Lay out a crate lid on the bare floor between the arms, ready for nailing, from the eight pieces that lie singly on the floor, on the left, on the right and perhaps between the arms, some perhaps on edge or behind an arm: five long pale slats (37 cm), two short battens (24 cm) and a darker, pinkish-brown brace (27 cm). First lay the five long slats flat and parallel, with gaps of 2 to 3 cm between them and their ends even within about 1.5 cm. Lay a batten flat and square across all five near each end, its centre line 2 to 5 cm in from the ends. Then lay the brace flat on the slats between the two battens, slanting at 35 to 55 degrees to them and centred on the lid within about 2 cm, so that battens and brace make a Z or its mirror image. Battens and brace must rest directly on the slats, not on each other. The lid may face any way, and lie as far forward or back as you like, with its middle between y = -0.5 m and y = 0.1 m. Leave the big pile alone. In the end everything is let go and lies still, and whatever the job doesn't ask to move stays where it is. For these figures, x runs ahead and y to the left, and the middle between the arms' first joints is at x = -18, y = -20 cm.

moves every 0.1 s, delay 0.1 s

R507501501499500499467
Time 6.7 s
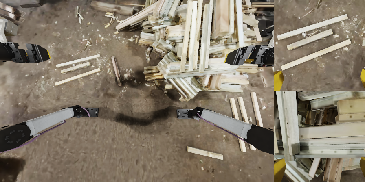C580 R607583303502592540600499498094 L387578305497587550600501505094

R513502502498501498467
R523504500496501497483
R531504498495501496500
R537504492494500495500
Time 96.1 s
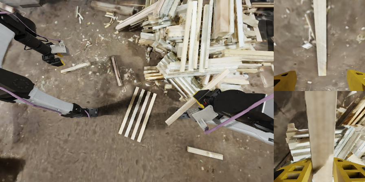C580 R567594257489592536427468561023 L370621322501600502537501407061

R455507489506489498490 L501512503
R455509487505490498490 L501511503
R455512484504490498490 L501509502
R457513481503491499490 L501508502
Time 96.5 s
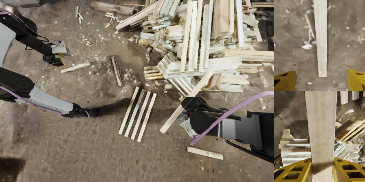C580 R556598251490592537416472547023 L370622323501600501537501407061

R458516479502492499490 L501508502
R459518478502492499490 L501508502
R461522477500493499490 L501509502
R463525476499494499490 L501508502
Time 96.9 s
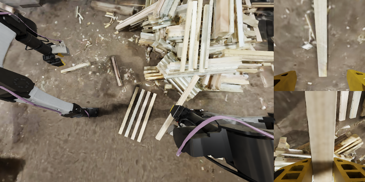C580 R547603243490593537410476536023 L370622323501600501537500407061

R466529476497495498490 L501507502
R469534475495495497490 L501505501
R473540474492496496490 L501505501
R476544474490497495490 L501505501
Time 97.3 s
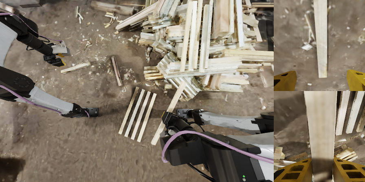C580 R539610236490594534407479531023 L370623323502600501537500407061

R478547475489498495490 L501505501
R479548475487499495490 L501505501
R481550477486499496490 L501505501
R483549479485500496490 L501505501
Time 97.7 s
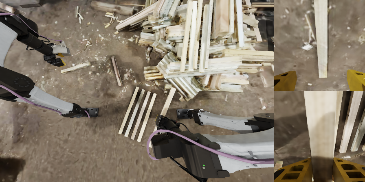C580 R535622230495597524406488531023 L370623323502600501537500407061

R486539484488500497490 L501504500
R487535486488500498490 L501502500
R489532490489500499490
R491532492490500498490 L502500499
